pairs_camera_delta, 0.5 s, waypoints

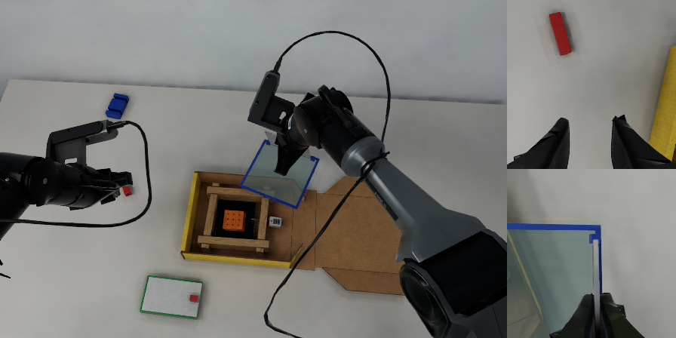R 60 -53 789, -14 8 99, 39 -91 13, 2. L -249 37 725, 13 12 98, 97 -22 -10, 24. Camera 821, 0 -46 -89

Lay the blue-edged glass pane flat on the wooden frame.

R: position x=-64 y=+39 z=-28 rotation rx=+3.3 ry=-7.6 rz=-10.5 grip=-2 | L: position x=+0 y=+0 z=+0
